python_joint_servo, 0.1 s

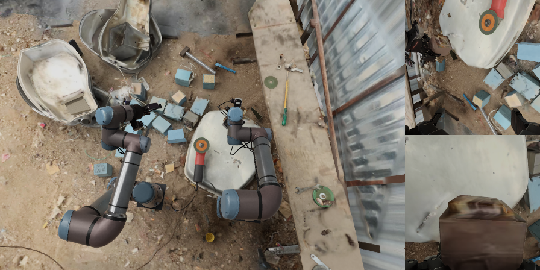R joints 96 -90 116 -137 -96 42, 527 -152 207, 36 -8 -93, 57 81 15, 76. L joints 85 -118 115 -124 -118 -35, 417 283 434, 49 -51 -71, -18 74 -65, 88. Camera -58 -27 1615, 30 4 -95, 13 -99 0
right.servo_j([1.673, -1.566, 2.025, -2.387, -1.674, 0.733])
right.gripper.move(0.076)
left.servo_j([1.479, -2.054, 2.004, -2.156, -2.051, -0.604])
left.gripper.move(0.088)

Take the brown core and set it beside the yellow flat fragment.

right.servo_j([1.643, -1.604, 2.004, -2.359, -1.586, 0.677])
right.gripper.move(0.036)
left.servo_j([1.487, -2.039, 2.027, -2.222, -2.105, -0.664])
